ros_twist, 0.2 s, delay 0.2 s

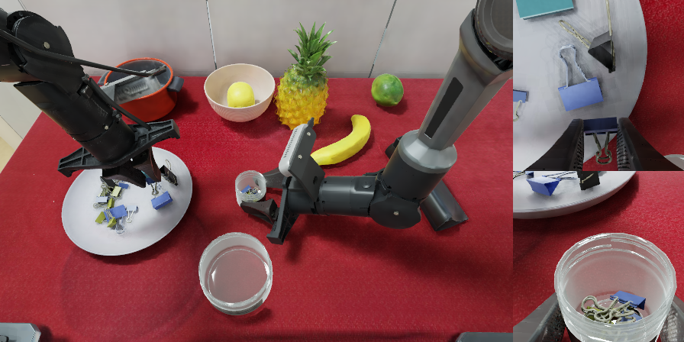R 266 -8 26, 30 85 -44, 94 -34 -1, 51. L 253 153 94, 7 -21 -97, 24 -94 22, 18. Camera -2 -22 458, 59 2 -81, 2 -100 -1

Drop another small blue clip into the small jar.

right_twist: {linear: {x: 0.000, y: 0.000, z: 0.000}, angular: {x: 0.00, y: 0.00, z: 0.00}}
right_gripper: {position: 0.047}
left_twist: {linear: {x: 0.016, y: -0.140, z: -0.008}, angular: {x: -0.08, y: 0.01, z: -0.33}}
left_gripper: {position: 0.012}
